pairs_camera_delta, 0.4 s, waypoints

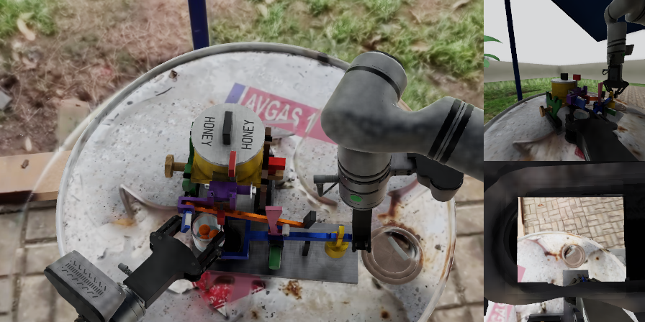R 166 108 828, 15 52 84, -9 85 -51, 8. L -57 98 838, 62 -57 54, 78 54 -32, 46. Camera 846, 0 -51 -86

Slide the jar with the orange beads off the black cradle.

R: position x=+0 y=+0 z=+0 grip=-8 | L: position x=-15 y=-1 z=+1 rotation rx=+0.1 ry=+0.1 rz=+0.1 grip=-45
